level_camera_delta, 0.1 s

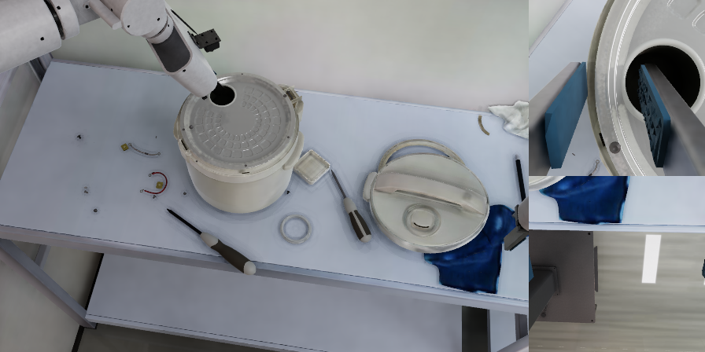R 405 771 292, -2 100 3, 99 2 -13, 94. L -88 788 600, 35 92 19, 47 0 -88, 28. Camera 983, 0 88 47, 100 0 0

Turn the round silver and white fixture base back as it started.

R499498501500500500500 L504502500500505500472
